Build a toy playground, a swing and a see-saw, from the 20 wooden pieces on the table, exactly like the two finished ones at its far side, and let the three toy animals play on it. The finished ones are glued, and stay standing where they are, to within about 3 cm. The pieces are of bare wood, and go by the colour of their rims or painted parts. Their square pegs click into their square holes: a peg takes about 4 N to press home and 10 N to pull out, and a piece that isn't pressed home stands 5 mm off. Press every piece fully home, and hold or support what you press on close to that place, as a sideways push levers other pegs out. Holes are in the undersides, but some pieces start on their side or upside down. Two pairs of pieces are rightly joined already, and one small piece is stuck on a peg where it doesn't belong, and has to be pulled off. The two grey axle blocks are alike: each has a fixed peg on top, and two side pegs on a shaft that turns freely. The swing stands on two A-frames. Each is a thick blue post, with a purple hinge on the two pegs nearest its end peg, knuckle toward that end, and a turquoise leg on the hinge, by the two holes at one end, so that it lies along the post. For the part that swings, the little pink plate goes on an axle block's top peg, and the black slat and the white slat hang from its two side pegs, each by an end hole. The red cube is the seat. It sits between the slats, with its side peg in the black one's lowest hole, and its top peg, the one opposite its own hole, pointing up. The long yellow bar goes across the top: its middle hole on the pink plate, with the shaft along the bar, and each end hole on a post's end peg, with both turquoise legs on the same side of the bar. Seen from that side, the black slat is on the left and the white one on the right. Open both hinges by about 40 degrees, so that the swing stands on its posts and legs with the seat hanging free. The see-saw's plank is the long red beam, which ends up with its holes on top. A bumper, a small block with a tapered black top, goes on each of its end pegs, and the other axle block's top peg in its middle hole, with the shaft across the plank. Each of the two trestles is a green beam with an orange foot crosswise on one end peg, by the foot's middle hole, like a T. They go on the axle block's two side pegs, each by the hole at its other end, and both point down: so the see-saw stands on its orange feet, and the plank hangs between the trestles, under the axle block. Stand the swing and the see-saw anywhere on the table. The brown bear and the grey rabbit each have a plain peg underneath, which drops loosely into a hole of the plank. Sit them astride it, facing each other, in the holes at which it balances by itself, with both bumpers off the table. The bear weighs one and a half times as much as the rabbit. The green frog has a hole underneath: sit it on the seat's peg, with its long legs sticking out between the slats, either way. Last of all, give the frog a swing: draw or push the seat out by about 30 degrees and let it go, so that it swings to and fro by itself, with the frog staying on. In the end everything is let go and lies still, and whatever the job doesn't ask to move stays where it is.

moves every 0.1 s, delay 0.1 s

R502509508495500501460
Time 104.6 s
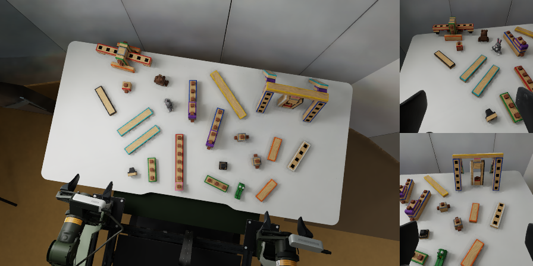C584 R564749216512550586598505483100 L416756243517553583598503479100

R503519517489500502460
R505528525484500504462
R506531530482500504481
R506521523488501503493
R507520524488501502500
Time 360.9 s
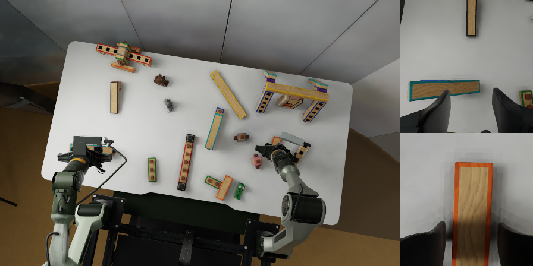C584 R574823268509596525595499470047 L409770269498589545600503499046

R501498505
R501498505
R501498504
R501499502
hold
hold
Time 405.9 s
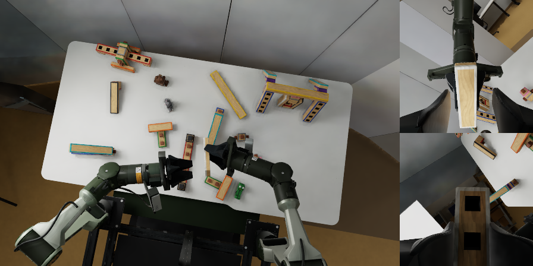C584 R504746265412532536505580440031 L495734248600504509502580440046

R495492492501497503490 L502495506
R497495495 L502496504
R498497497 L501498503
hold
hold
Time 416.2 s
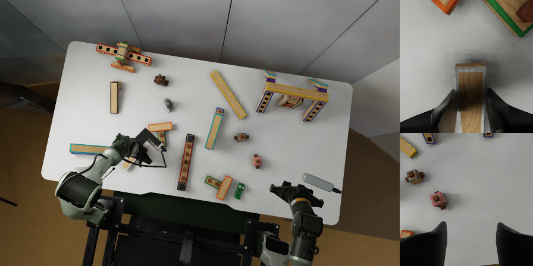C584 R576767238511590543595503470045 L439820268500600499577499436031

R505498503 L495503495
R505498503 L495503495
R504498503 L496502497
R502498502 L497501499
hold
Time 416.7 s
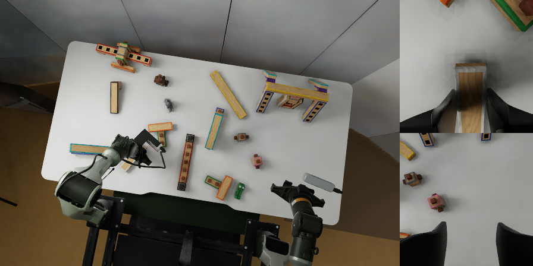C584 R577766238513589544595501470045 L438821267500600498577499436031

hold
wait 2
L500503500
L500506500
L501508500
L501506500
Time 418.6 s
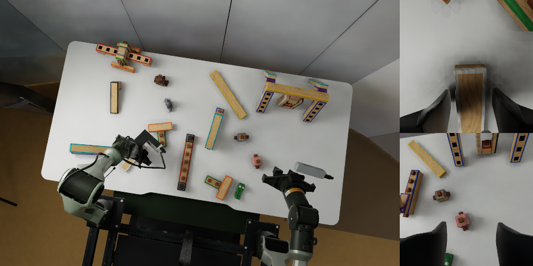C584 R565764252497582558597515483045 L438823267500600499577499436046

R472495527508494508500 L500488500
R467494532509493510500 L500483500
R476495524507495507500 L500486500
R475495523507496507500 L498482501500498500500
R472494525507497508500 L496477503501497499500
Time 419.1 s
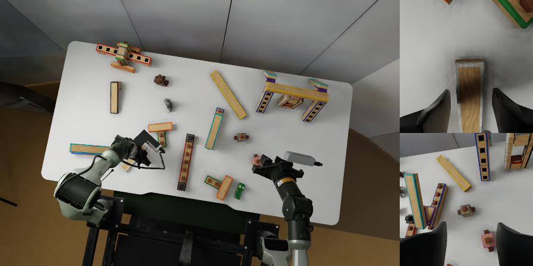C584 R556762261486575565596525491045 L437820267500600499577499436046

R466493529508496510500 L494471504502495499500
R476495522506498507500 L495478504502496499500
R475496522506499507500 L492478504503494499500
R472496524506499508500 L489477504504492498500
R466495528507500510500 L485474504505490498500
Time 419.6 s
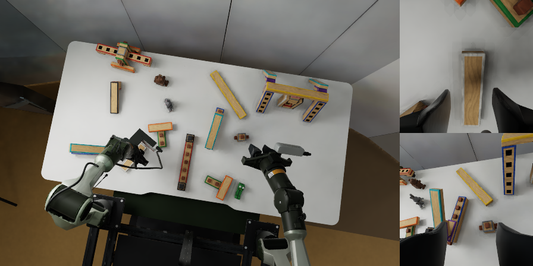C584 R544760271476566571593536498045 L435811268502600503581500441046

R476497521506500507500 L488482501503492499500
R475499521505502507500 L487483499503492499500
R471502522505503507500 L486481499504492498500
R465503526506504508500 L484478500505490498500
R476502519504503506500 L488484500503493499500
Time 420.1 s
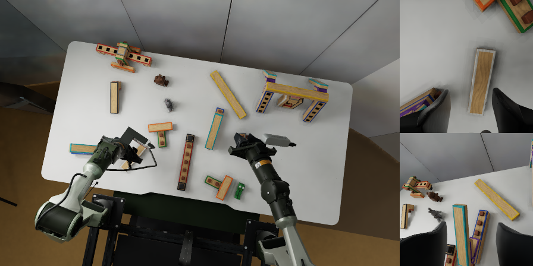C584 R533759279471558576590544500045 L431803269504599510586502449046

R477509517502506505500 L489484500503492499500
R473516516501508503500 L487482500504492498500
R467522517501511503500 L485478500505490498500
R472529510499513498500 L484477500506489498500
R477535503497515495500 L485477500506489498500
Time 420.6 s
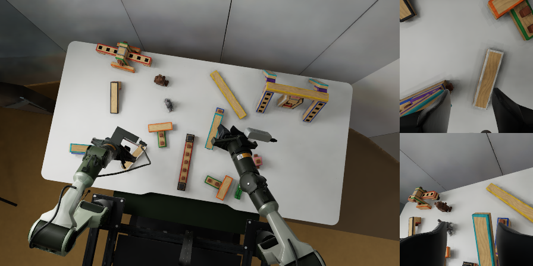C584 R519765287476553581586550492045 L425795270505598518592503461046

R482537497496514492500 L485478500506490498500
R487540490494514490500 L484476500506489498500
R492540484494513488500 L483474500507489498500
R495535483494511488500 L485477499506490498500
R497536482494509487500 L486476500507490498500
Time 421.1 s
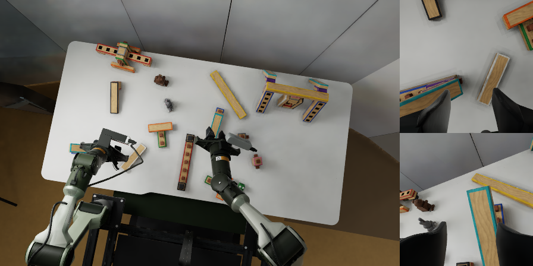C584 R513779283498559581589537474045 L419786269504596528597503474046

R497538481494507485500 L486475501507490498500
R497538482494505485500 L486475501507490498500
R496541484494502485500 L486475502508490498500
R495541487495500486500 L487475501507491499500
R495539489495499487500 L488477501507492499500
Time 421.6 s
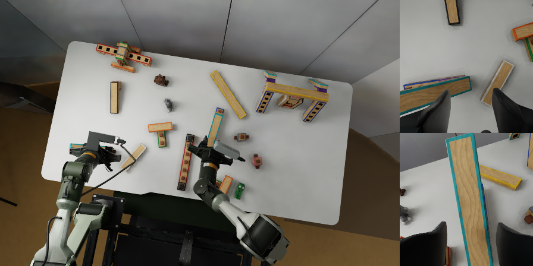C584 R511792277513563577592520468045 L414779269503593536599503486046

R496533490496499489500 L490479501506493499500
R499527494497499491500 L492482501505494499500
R501523496498499493500 L493484501504495499500
R502520498498499494500 L494486501504496499500
R501517499499499495500 L495488501503496500500
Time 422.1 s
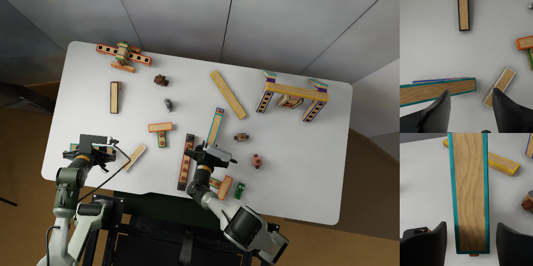C584 R510804274520564574595506469045 L411774269500591542600502494046

R500514500499499496500 L496489501503497500500
R500512499500499496500 L497489501503497499500
R500512499500499496500 L497489501503498499500
R500512499500499496500 L497489501503498499500
R500511500499499497500 L497489501503498500500
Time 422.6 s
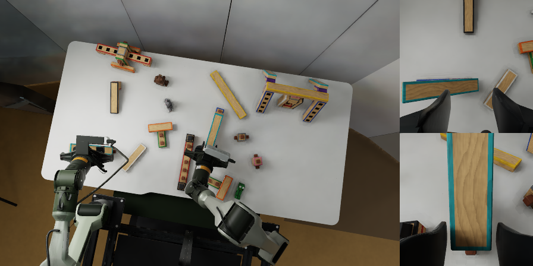C584 R510808274522564574595502470045 L410772268499590543600502497046

R500508500 L499491502
R501505499 L499492502
R501504499 L499493502
R501504499 L499493502
R501504499 L499493502
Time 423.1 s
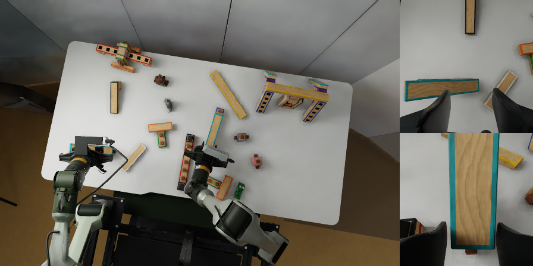C584 R510809274523563574595501470045 L409771268499590544600502499046

R501504499 L499494501
R501503499 L500496501
hold
hold
hold
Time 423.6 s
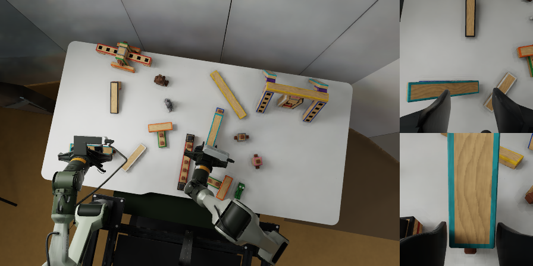C584 R510810274523564574595500470045 L409770269499589545600502499046

hold
R502504505
R503507508
R503508511
R503506509
R501506508
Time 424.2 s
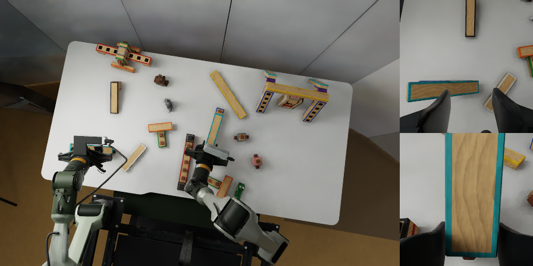C584 R511812276524563574596498471045 L409770269499589545600502499046

R500506507
R500507507
R500507507
R500508507
R499506505
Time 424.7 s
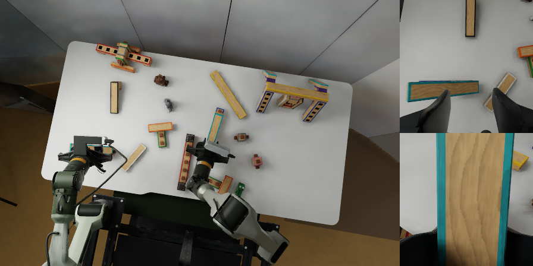C584 R511814279524563574596498471045 L409770269499589545600502499046

R499504503
R499502501
R499502501
R499502501
hold
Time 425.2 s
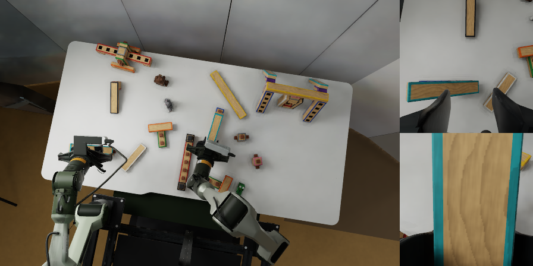C584 R512815279523563574596499471045 L409770269499589545600502499046

hold
hold
hold
R500500500501500500460
R500500500501500499460
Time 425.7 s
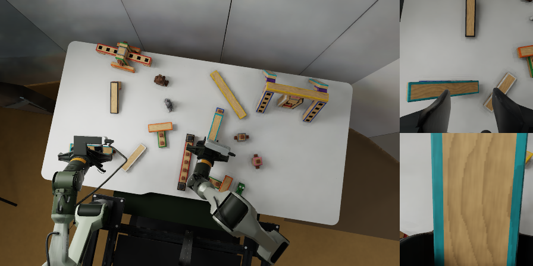C584 R511815280523564574596500471032 L409770269499589545600502499046

R500500500501500499468
R500500500500500499469
R501500500500500499469
R501500500500500499469
hold
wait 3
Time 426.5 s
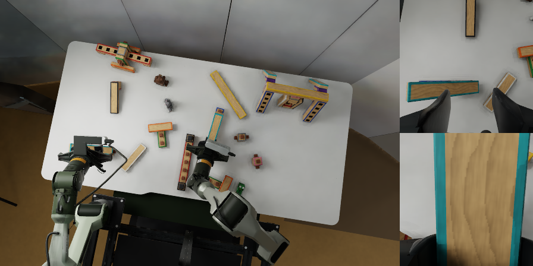C584 R511815280523563574596500471031 L409770269499589545600502499046

R498487501501499501490
R496474502501497502490
R485465505501491505490
R474460507502484508490
R466464506502479509490
R463468504501476509490
